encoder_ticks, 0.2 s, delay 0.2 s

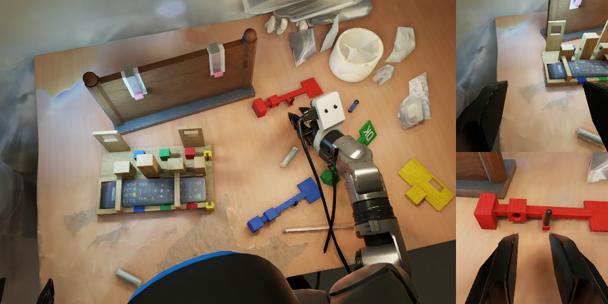R joints -10 -26 -17 7 24 23 23, 328 -279 37, 89 12 -43, 9 -99 -10, 25. L joints 39 41 59 -40 -55 32 -39, 192 251 174, 85 -40 -34, -42 -91 1, 63. Camera 90 -14 687, 32 -14 -94, -40 -92 0
1929,1747,1849,2132,2324,2312,2311,25,2490,2516,2718,1598,1422,2408,1601,63

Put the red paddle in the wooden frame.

1922,1761,1829,2165,2329,2283,2304,26,2490,2516,2718,1598,1422,2408,1601,63
